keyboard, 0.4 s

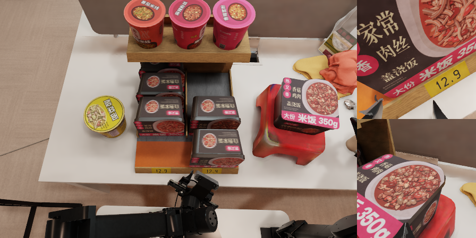R 510 613 253, -47 23 86, 88 8 46, 0. L 63 790 121, 26 51 82, 86 25 -44, 43. Camera 873, 0 92 39, 100 0 0

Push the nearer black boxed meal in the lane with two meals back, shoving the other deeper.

R> d25 f28 w19 k8 e1 j8 L> d34 f3 w2 q11 l1
